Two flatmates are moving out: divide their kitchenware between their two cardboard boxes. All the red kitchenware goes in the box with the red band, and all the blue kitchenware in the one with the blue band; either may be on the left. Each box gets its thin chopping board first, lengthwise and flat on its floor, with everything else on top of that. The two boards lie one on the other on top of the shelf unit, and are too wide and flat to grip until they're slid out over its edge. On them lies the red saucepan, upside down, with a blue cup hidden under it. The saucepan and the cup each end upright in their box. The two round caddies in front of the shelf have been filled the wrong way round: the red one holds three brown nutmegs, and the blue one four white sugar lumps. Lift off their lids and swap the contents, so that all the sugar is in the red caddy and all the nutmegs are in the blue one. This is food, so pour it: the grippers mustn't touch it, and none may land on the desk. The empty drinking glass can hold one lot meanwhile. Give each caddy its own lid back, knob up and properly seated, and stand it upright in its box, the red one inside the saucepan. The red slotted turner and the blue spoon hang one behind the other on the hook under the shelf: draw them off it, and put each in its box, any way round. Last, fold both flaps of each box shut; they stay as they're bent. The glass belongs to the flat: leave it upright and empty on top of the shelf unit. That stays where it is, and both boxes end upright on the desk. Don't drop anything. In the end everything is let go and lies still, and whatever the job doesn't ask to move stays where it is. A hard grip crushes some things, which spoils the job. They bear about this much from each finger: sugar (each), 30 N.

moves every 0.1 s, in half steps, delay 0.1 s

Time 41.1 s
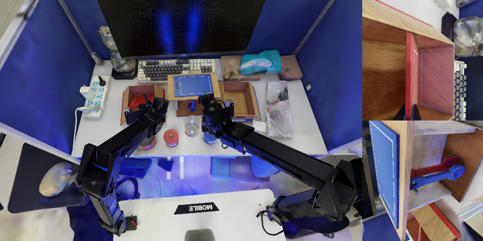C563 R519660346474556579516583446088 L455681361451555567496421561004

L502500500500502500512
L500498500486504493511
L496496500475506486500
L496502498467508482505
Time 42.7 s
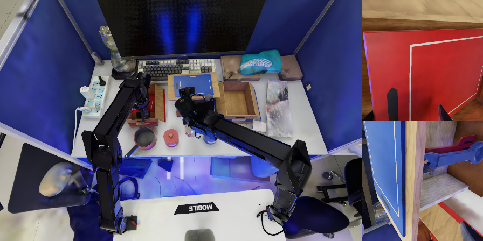C563 R497664358486559579508580441088 L455691362490598516492484598052

R427528550494524500500 L506534494463510482509
R461534542496516498500 L504522494477506489505
R490538533496508498500 L502512492490502495500
R503526518 L500494496
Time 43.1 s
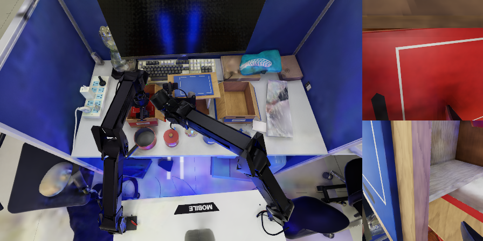C563 R486671366494562578504578438088 L456695362498600501495499600062

R504516508 L500488494
R498508500 L501470490
R496506498 L501452484
R506506496 L501416476508510500500
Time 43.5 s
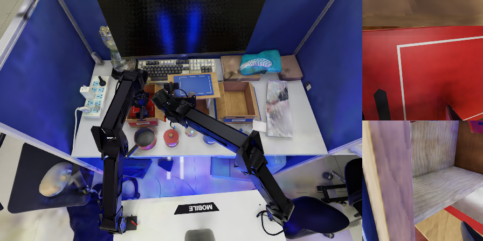C563 R487672368495561579502579439088 L456692362498600501495499600062

R516504497 L502390470518518503500
R536506496 L502404466529536510500
R554506499 L504436464535550516500
R566506504 L502458466537558520500
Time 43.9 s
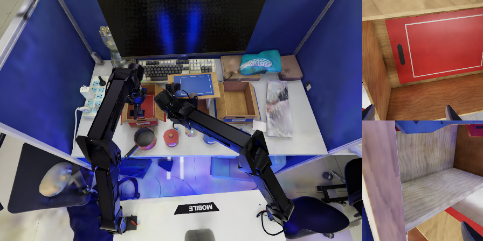C563 R491672367493561579502579439089 L456675355495598517515484598062

R572506506 L500458472541558520500
R564504506 L496462472539558524500
R558502505 L494466472537560526500
R542500504 L488476469532560530500
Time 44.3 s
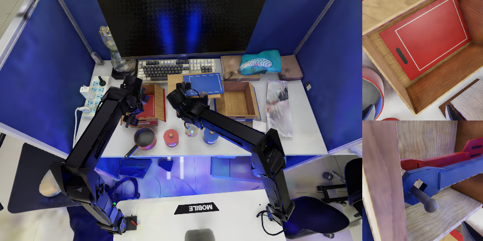C563 R502672368493561579502579439089 L455669347494591542551467579062

R530500504 L484480465532560532500
R518500501 L482482465532560534500
R510500499 L484482465532560536500
R509488488 L482482465530560536500
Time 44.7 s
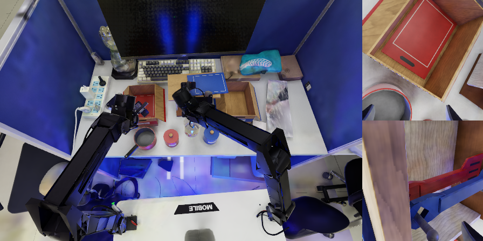C563 R505672369494562578502579438089 L452666338496580560582468548062

R509476481 L486484465530562534500
R527462448502496498500 L488484463530562534500
R543452420508492500500 L490484463530562534500
R577444453522478505500 L490482461530562534500
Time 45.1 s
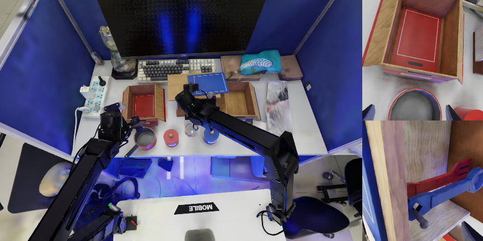C563 R510669359493562578505578438089 L448664329506568573598482510062

R604440498533464510500 L490482461530562534500
R621442527539454510500 L496486470524552528500
R613438525543446511500 L501490478519542521500
R586448503539434512460 L505496490509526511500
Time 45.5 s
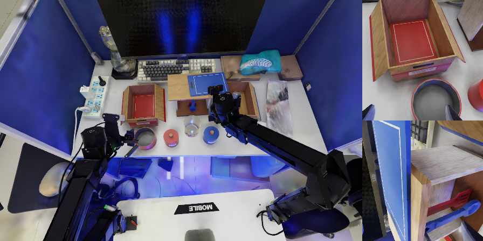C563 R534661360471546584512589456089 L445662323518559579597500478062

R571458488533428512460 L506498496504512502500
R553470487527424514464 L508498500
R543478491523422513483 L506500500
R539486520519420513494 L506500500
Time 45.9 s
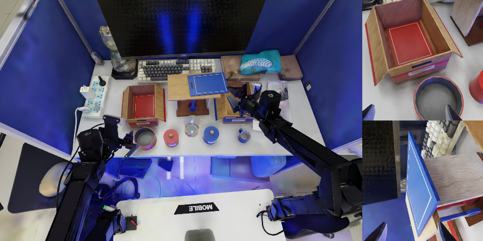C563 R548657360439531573517595474043 L445662322520558579596502474062

R539486546519420513500 L506500500
R531488544515436511500 L506500500
R522494529512450509500 L504500500
R506492508508470506500
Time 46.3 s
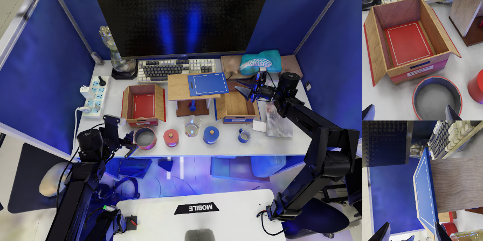C563 R558656370413519545517598490040 L446662322521558579596502473062

R498496494504486504500
R495494490502494502500
R494494494
R494494494
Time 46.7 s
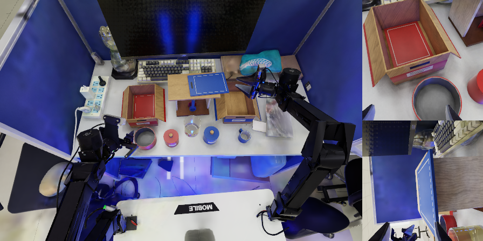C563 R559656371410517539516599493040 L446662322521558579596502473062

R496494494
R496494494
R498496496
R498496498
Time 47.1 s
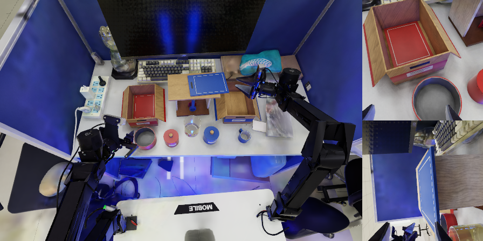C563 R559655371409517538515599493040 L446662322521558579596502473062

hold
hold
hold
hold
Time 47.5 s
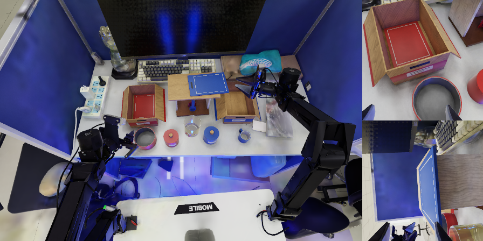C563 R558655370409516538515599494040 L446662322521558579596501473062

hold
R487522509503496510500
R475542519507494518500
R454550525507494520500
R442536529505496518500
R457512523505498510500
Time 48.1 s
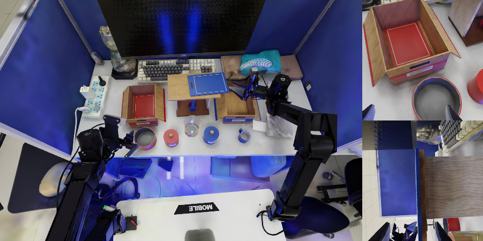C563 R551663373406505533504600498040 L446662322521558579596501473062

R477502519502502506500
R497498514
R499504512
R499506510498504500460
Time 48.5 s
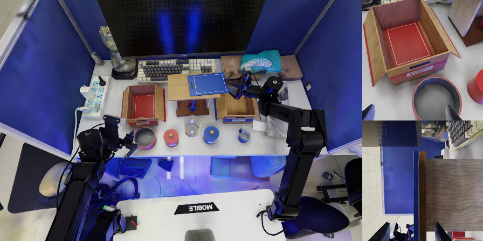C563 R548663375405502532502600499040 L446662322521558579596501473062

R499506510498504500460
R501506510498504500474
R501506510500504500494
R501504510
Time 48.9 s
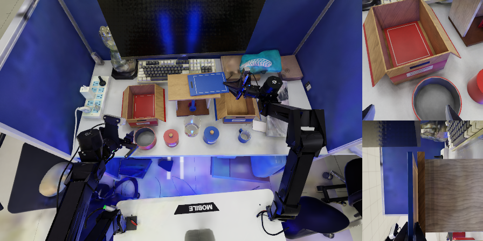C563 R547663375405502532502600499004 L446662322521558579596501473062

R502504508
R502490506
R502478504
R517466485500518500496
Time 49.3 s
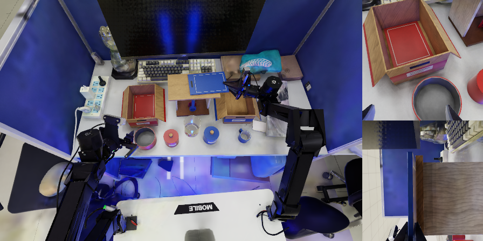C563 R547663376406503533502600498004 L446662322521558579596501473062

R530454468500534500496
R549464451504552500496
R563480444504566500496
R570488440504570500496
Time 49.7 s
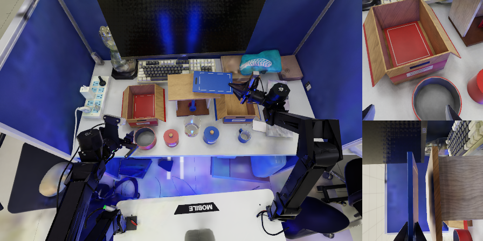C563 R554658366419504559502600495004 L446662322521558579596501473062

R570484442506572500496
R561484448506572500496
R555488451502572500496
R544490461500572498496
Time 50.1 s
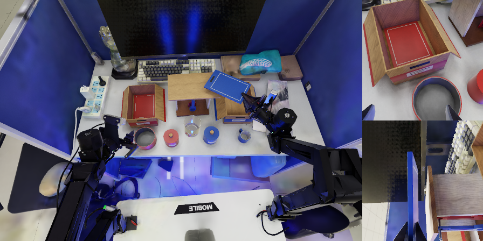C563 R564657355453504588501600496004 L446662322521558579596501473062

R538496468498572498496
R527504478494572496496
R523506483490574495496
R517510489484572495496
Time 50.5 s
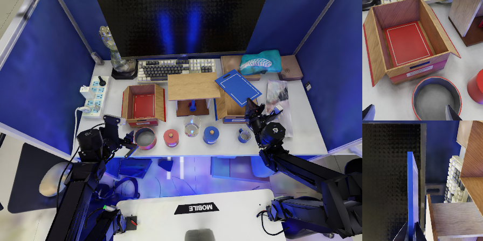C563 R566657351489507599502600493004 L446662322521558579596501473062

R514512493478572495496
R508520502464562494496
R506532506450554491496
R506534504454538493496
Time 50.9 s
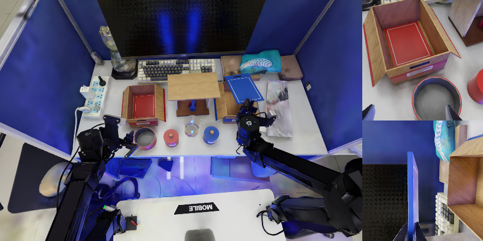C563 R565657352529522593500597477004 L446662322521558579596501473062

R506536498462528494496
R508524496478516497496
R508510494492510498496
R510502495500506498496
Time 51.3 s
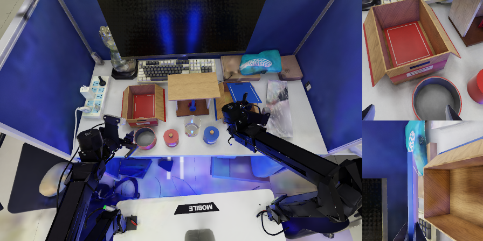C563 R565662353541540582498590457004 L446662322521558579596501473062

R508498498
R508498498
R506498498
R506498498
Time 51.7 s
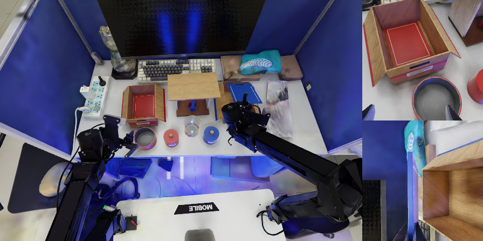C563 R565662353543539582498591458004 L446662322521558579596501473062

hold
hold
hold
hold
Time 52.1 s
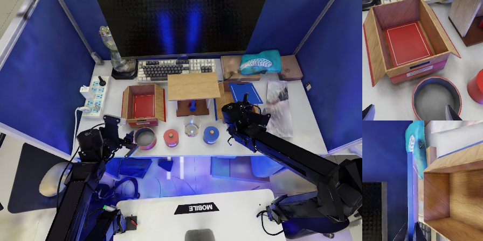C563 R566662353543539581498591458004 L446662322521558579596501473062

R497504510488500501496
R497506520478498501496
R494528530466496502496
R492550536462494504496
R492570530470494502496
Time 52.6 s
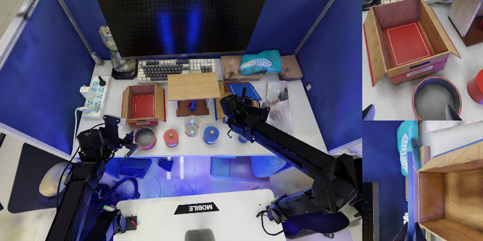C563 R565665359543551574498583444004 L446662322521558579596501473062

R495574520484496503496
R495566518494498502496
R493558522
R495542518
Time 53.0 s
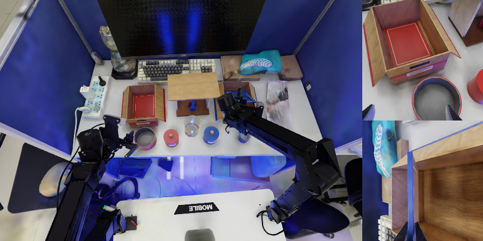C563 R565676362543556571498579439004 L446662322521558579596501473062

R495530512
R496516506
R496514502
R496510500
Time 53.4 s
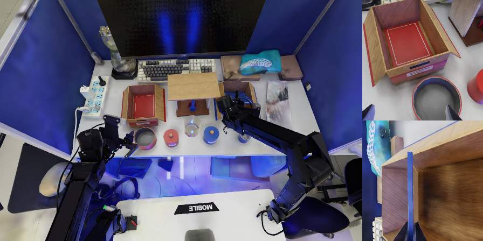C563 R565682364543556571497579439004 L446662322521558579596501473062

R496506500
R496504502
R498504502
R496502500
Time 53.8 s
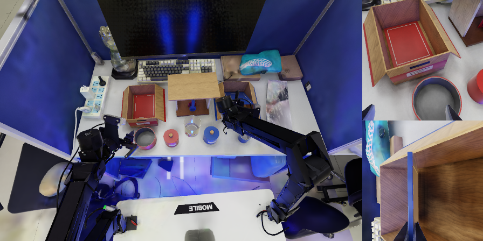C563 R565682364543556571498579439004 L446662322521558579596501473062

R498502500
hold
hold
hold
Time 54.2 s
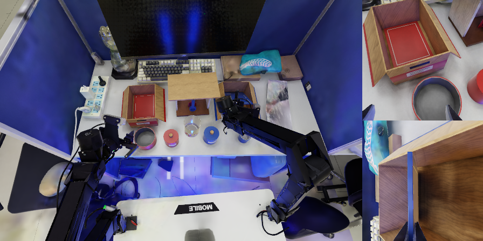C563 R565682364542556571498579439004 L446662322521558579596501473062

hold
R500500500500498500514
R498500500500498500512
R500496500488496507510
R504492500473494512500
R504496498467492516500
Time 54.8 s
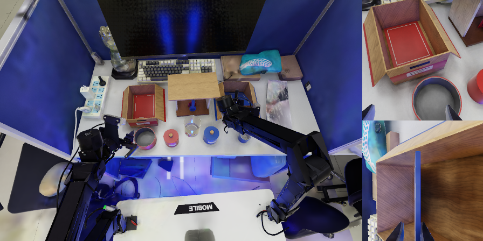C563 R565682365538562568497575434015 L446662322521558579596501473062

R502510492463492516500
R499520488461492516509
R497524488461492514509
R497528488461490514511
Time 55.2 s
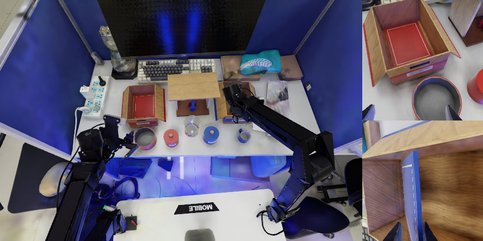C563 R565682364528579555493558419024 L446662322521558579596501473062

R499528488461490514506
R499528490461490516510
R499528488461490516507
R497530488461490516512
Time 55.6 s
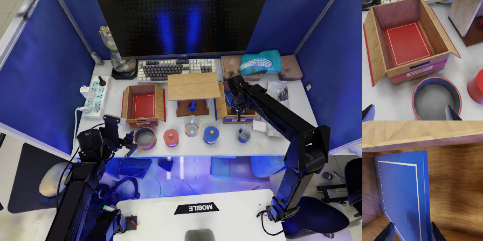C563 R565686364517591537493538408036 L446662322521558579596501473062

R497530488461490516508
R497532490461490516513
R497532490461490516509
R494534492463490516514
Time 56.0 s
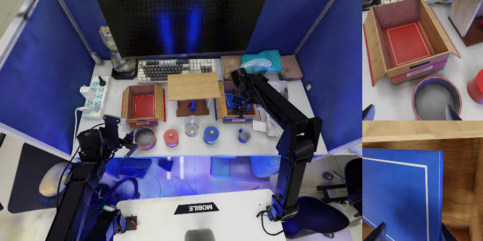C563 R564690364507598518495519402049 L446662322521558579596501473062

R494536492463490516509
R496524494475494511505
R498510494488498505500
R500494496
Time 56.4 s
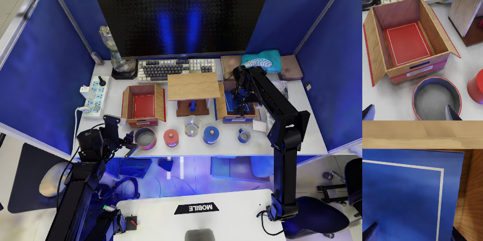C563 R564695364499600500499500400061 L446662322521558579596501473062

R500490494
R501476490
R499462486
R499424478504492498500
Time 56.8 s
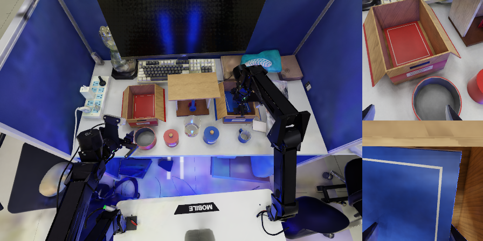C563 R564693364499600500499500400061 L446662322521558579596501473062

R500392472510486497500
R500402464523468491500
R502434460531454488500
R500460464537446484500
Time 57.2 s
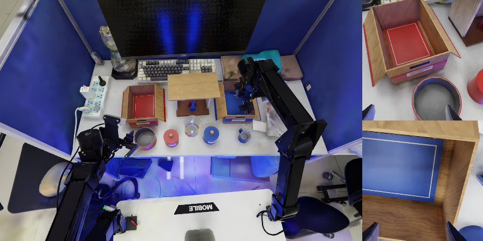C563 R564676357501599512517512402061 L446662322521558579596501473062

R500464474541444486500
R503468476537440486509
R505476476531436486509
R507492476521434483505
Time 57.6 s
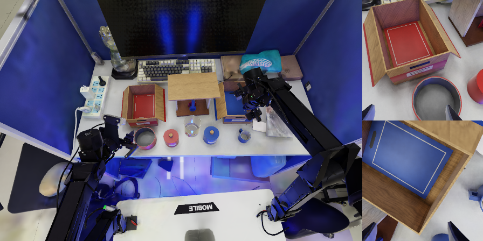C563 R565670349500594535552530420069 L446662322521558579596501473062

R507502476513432485500
R508510474507430484500
R508512472505428484500
R506512470505428484500
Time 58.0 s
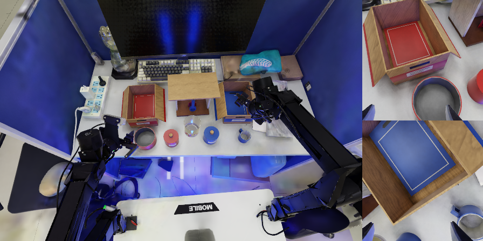C563 R567671345494592539579528445069 L446662322521558579596501473062

R506512470505426486500
R508512470505428486500
R508514470505428484500
R506514468505426484500
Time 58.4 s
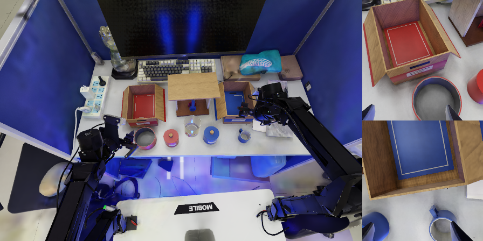C563 R571674339486592537597521485069 L446662322521558579596501473062

R506514468505426486500
R506514464503428486500
R506516462503428486500
R506516462503426486500
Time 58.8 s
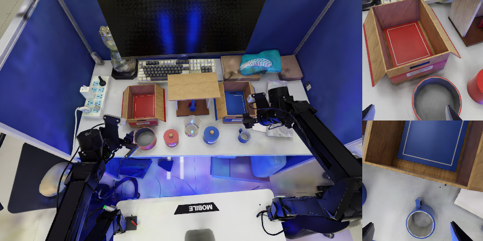C563 R575677333480593532594509533069 L446662322521558579596501473062

R506516462503426486500
R506516462501428486500
R506514462501428486500
R504512468501442490500
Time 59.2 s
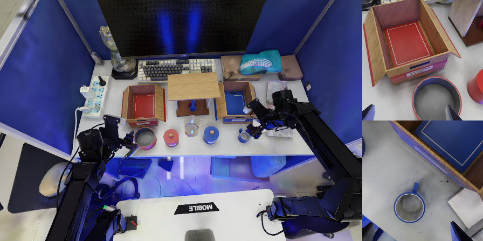C563 R578679328477594525571499570069 L446662322521558579596501473062

R500512474498456494500
R495508482498476500500
R495506488496488504500
R494504492496496504500
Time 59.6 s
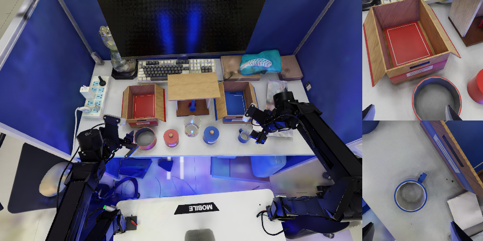C563 R579680326477595522557495582069 L446662322521558579596501473062

R492502494496498504500
R492502494
R492502494
R494502496
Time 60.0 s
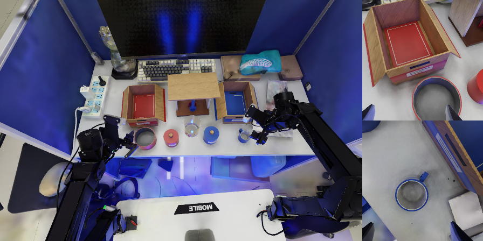C563 R579680326476595520556496583069 L446662322521558579596501473062

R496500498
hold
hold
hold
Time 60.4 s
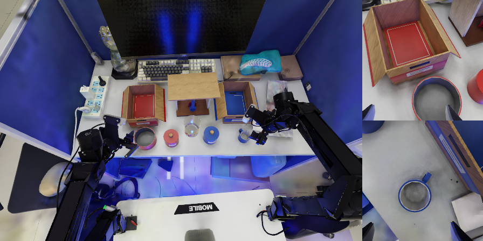C563 R579680325475595520556497583069 L446662322521558579596501473062

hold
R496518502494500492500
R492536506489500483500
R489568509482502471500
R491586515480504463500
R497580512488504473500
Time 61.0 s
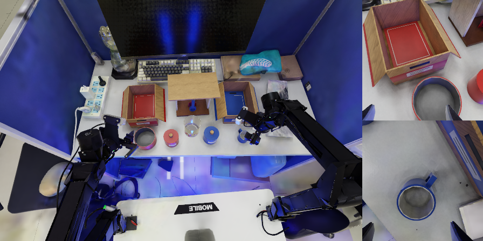C563 R576689326486598510554499584069 L446662322521558579596501473062

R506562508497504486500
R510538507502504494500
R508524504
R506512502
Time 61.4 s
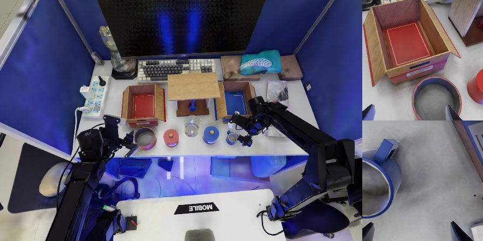C563 R575699327494600506555498583069 L446662322521558579596501473062

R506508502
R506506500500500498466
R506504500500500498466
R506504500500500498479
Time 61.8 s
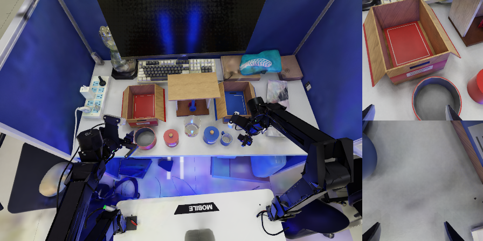C563 R575700327494600507555498583039 L446662322521558579596501473062

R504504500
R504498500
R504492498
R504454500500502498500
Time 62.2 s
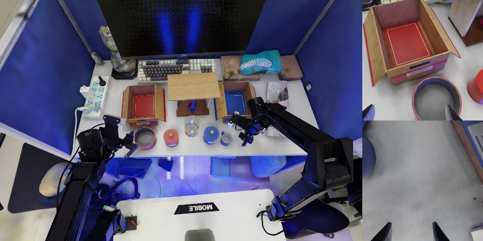C563 R575700327494600506555498583036 L446662322521558579596501473062

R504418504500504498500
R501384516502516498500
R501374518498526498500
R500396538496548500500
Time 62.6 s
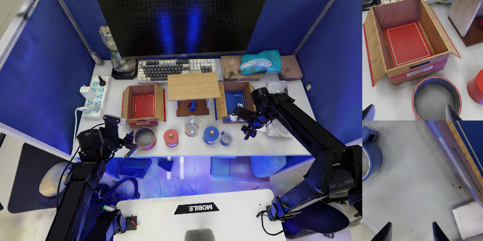C563 R575681332495599509561496579036 L446662322521558579596501473062

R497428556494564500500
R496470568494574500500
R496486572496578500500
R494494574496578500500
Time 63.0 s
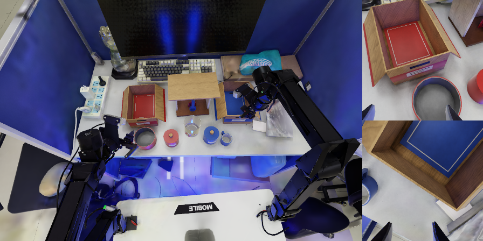C563 R572672345497600509588498548036 L446662322521558579596501473062

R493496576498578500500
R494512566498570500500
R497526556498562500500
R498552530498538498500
